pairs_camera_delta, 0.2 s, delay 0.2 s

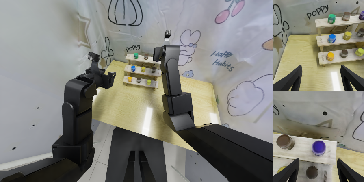R 154 -230 495, 4 -36 93, 100 7 -1, 60. L -141 -94 394, 27 -53 81, 95 29 -14, 60. Base. Camera 573, 1 -48 -88

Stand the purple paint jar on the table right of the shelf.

R: position x=-2 y=-3 z=+34 rotation rx=-0.2 ry=-0.7 rz=+0.5 grip=-1 | L: position x=+0 y=+0 z=+0 rotation rx=-0.1 ry=-0.1 rz=-0.1 grip=-1
